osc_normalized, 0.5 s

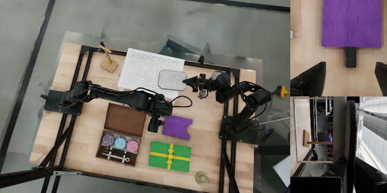R 191 -155 158, -5 100 0, 0 0 100, 5. L -14 -56 151, -2 -41 -91, -100 6 -1, 43. Camera -198 -5 1147, 27 4 -96, 16 -99 0

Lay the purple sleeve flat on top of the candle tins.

[0.002, -0.002, 0.094, 0.002, -0.005, 0.001, 1.00, -0.038, -0.048, -0.377, 0.087, -0.003, -0.016, -0.04]
